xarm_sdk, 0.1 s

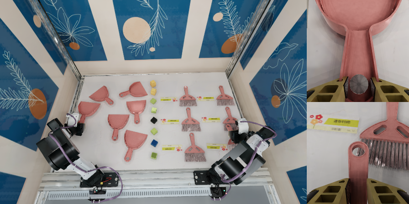R 227 -450 68, 65 14 -74, 15 -99 -5, 18. L 319 467 26, 71 -11 -70, -16 -99 0, 23. Camera -140 6 974, 55 0 -84, -2 -100 -1
right.set_servo_cartesian([226.8, -450.3, 68.4, -175.8, -41.7, 5.9])
right.set_gripper_position(160)
left.set_servo_cartesian([318.9, 467.3, 26.1, -179.8, -45.8, -9.1])
left.set_gripper_position(214)

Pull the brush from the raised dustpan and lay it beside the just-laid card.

right.set_servo_cartesian([195.8, -486.6, 53.2, -179.6, -45.5, -0.1])
right.set_gripper_position(0)
left.set_servo_cartesian([312.2, 464.1, 16.0, -182.6, -44.9, -8.1])
left.set_gripper_position(0)
